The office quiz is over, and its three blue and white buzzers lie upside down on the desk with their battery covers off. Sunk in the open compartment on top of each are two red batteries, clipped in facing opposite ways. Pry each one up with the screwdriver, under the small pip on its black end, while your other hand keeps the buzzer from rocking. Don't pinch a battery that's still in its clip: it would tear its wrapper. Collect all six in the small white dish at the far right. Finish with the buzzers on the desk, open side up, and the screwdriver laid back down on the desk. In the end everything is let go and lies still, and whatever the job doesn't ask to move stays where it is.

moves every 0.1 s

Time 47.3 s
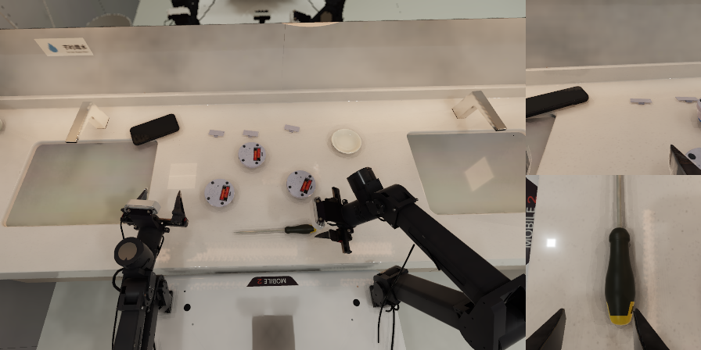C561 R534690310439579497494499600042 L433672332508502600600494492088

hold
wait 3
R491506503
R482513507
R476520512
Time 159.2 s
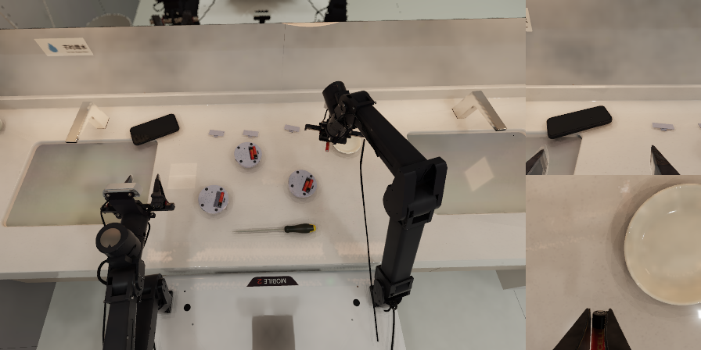C561 R554689385501596528599502488009 L426656335498502600600494502064

R551519525501499495500
R541528520501499496500
R525526513501499497500
R516520509501500497500
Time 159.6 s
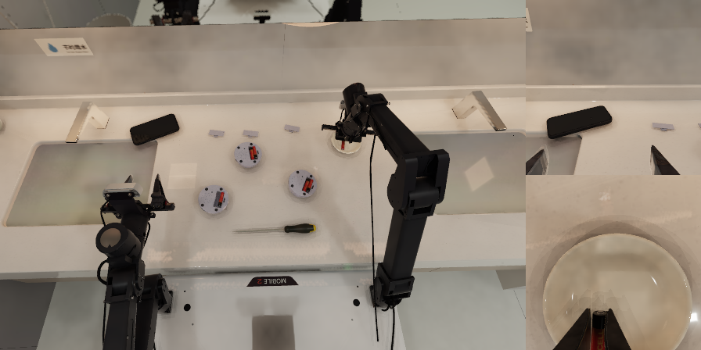C561 R566698391504596528599499489009 L426656335498502600600494502064

R508509506
R506504505
R506501503
R506501503
R506501503
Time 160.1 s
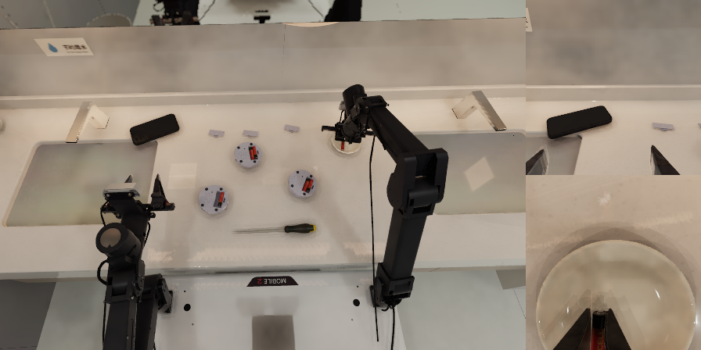C561 R566700392504596528599499489009 L426656335498502600600494502064

R506501502
R505500502
R503499502
R502500501
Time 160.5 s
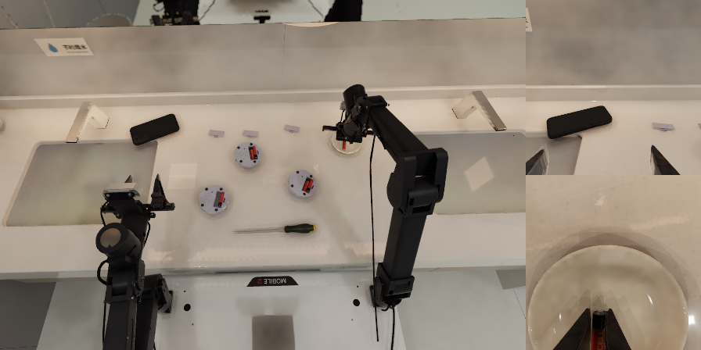C561 R568700392506596529599497489009 L426656335498502600600494502064

hold
hold
hold
R500500500500500500507
R500500500500500500507
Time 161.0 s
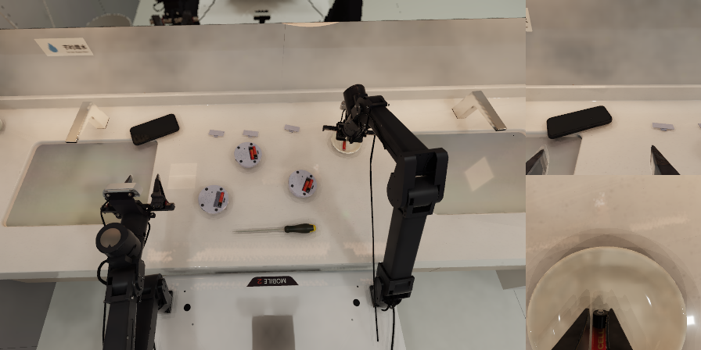C561 R568700392506596529599497489012 L426656335498502600600494502064

R500500500500500500505
hold
hold
hold
R498485498500500500506
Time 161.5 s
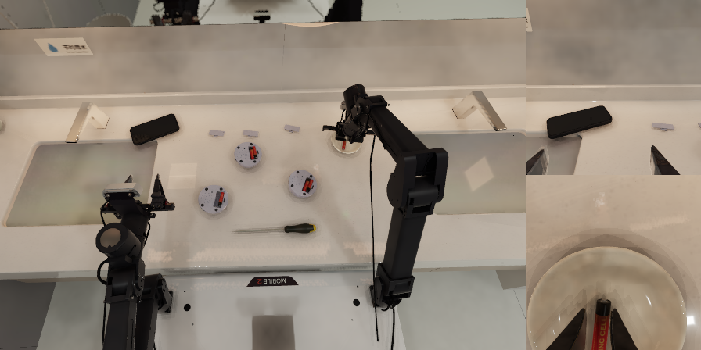C561 R568699392506596529599497489016 L426656335498502600600494502064

R497469497500500500506
R476464485501500501500
R456466473501500502500
R439479465501500504500
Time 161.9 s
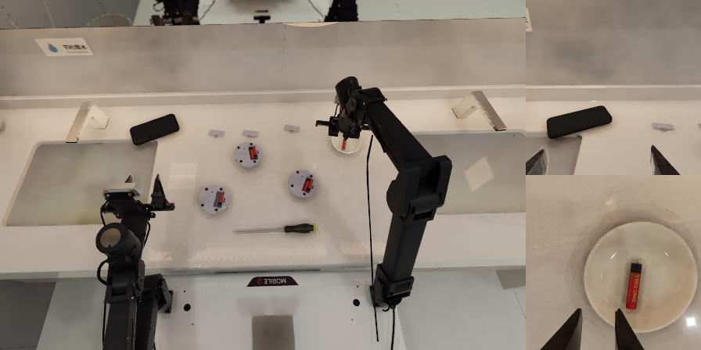C561 R557687387504595531600499490020 L426656335498502600600494502064

R436492463501501504500
R438498463501502504500
R437497465502503504500
R437495466503503504500
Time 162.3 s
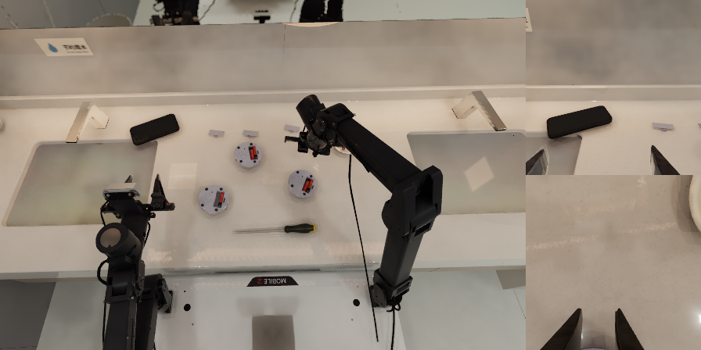C561 R533686371501595532600502491020 L426656335498502600600494502064

R437495466503503504500
R438496466503503504500
R439496466503503504500
R438497466502503504500
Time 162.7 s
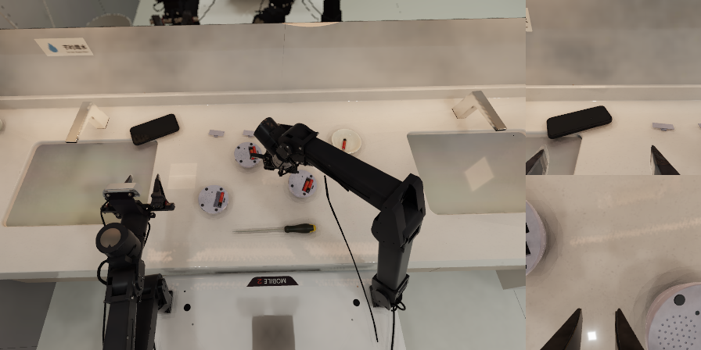C561 R508685357496593535599507491020 L426656335498502600600494502064

R439498465502503503500
R439499465502504503500
R440498465502504503500
R441502466502503502500
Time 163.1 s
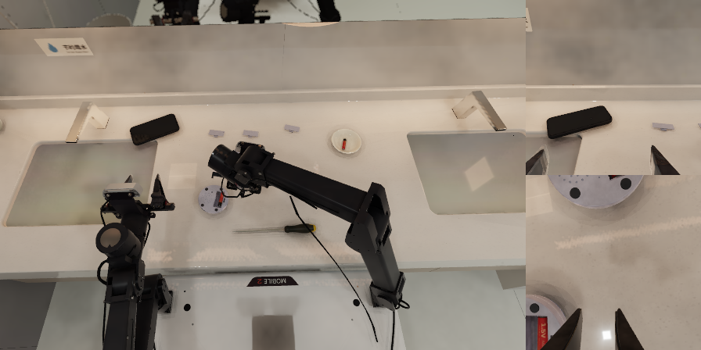C561 R483684343492592538599512491020 L426656335498502600600494502064

R442505466501503501500
R458508474
R474509481
R491504493
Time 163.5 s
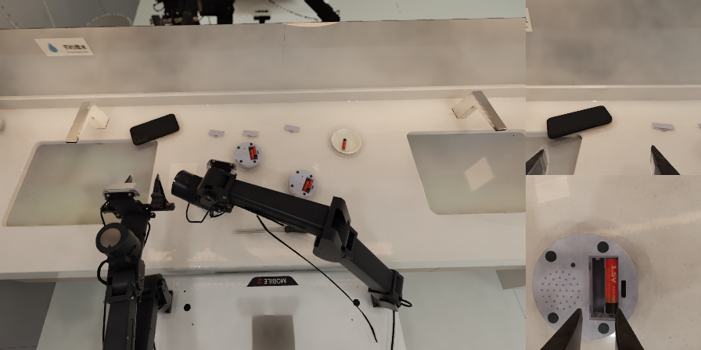C561 R466688333492592538599513490020 L426656335498502600600494502064

hold
R503498500
R502498500
R502499500
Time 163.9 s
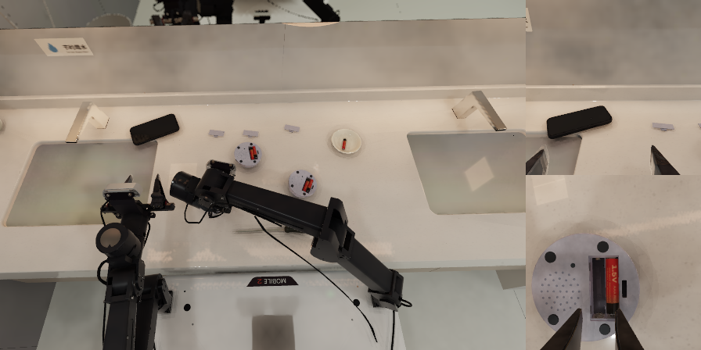C561 R467688333493592539599513489020 L426656335498502600600494502064

R502499500
hold
hold
R502505496496498502500
R503510494490496504500
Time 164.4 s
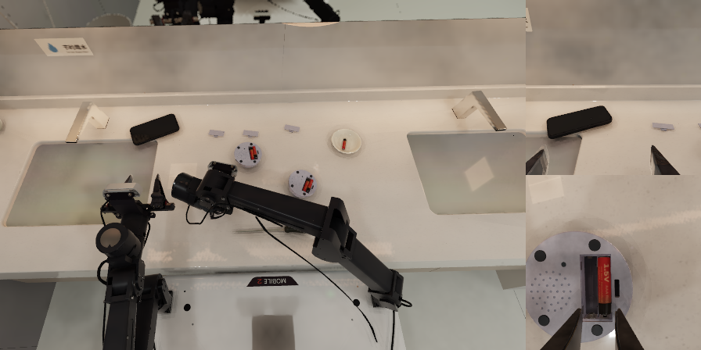C561 R468690332493593536599512489020 L426656335498502600600494502064

R500510495489495506500
R499507497492496505500
R497506497496497504500
R496505497498498503500
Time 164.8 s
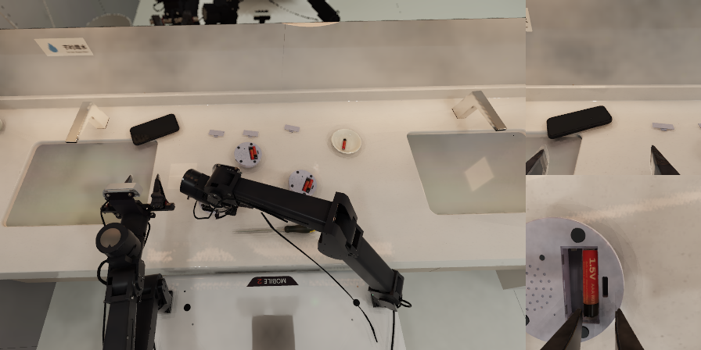C561 R469694331489596527599514490020 L426656335498502600600494502064

R496503499
R497501500
R497500500
R497500499
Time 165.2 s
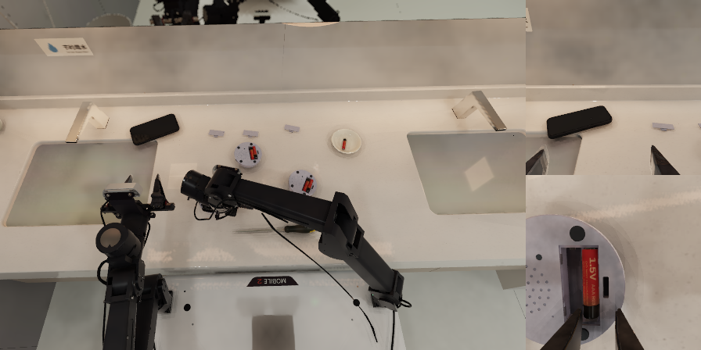C561 R469695331489595527599514491020 L426656335498502600600494502064

R497499499499499501486
R498499499499499501486
R498499499499499501494
hold
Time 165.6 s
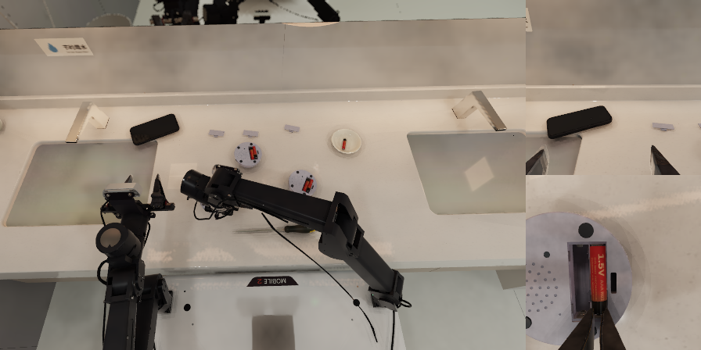C561 R468694331488595527598515491005 L426656335498502600600494502064

hold
hold
hold
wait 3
R500500501500500500507
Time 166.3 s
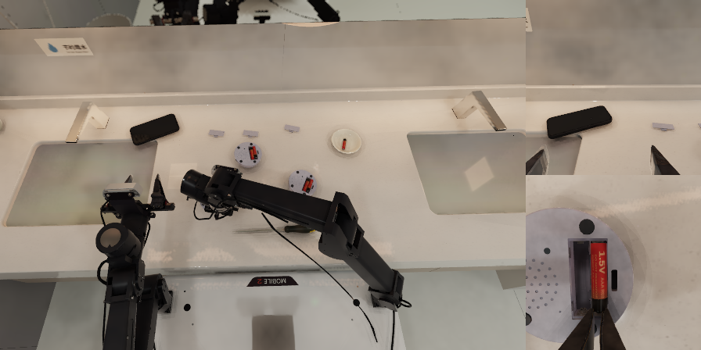C561 R468694330487596526598515491006 L426656335498502600600494502064

R500500501500500500507
hold
hold
hold
hold
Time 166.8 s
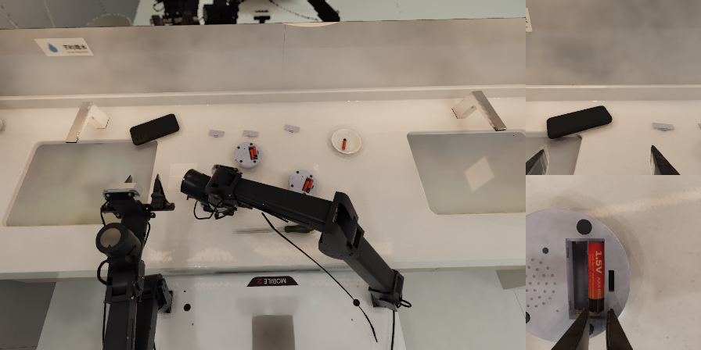C561 R468694331487596526598515491011 L426656335498502600600494502064

R500497500
R500494500
R501491499
R502489499
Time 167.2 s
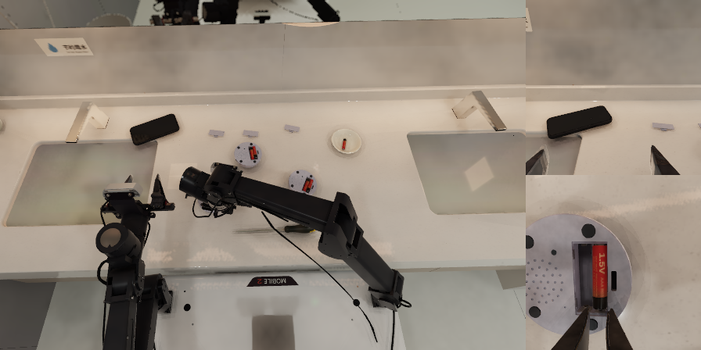C561 R467691331487595527598516491011 L426656335498502600600494502064

R501490501500500499510
R500492503500500499510
R500495504499500499505
R501495504
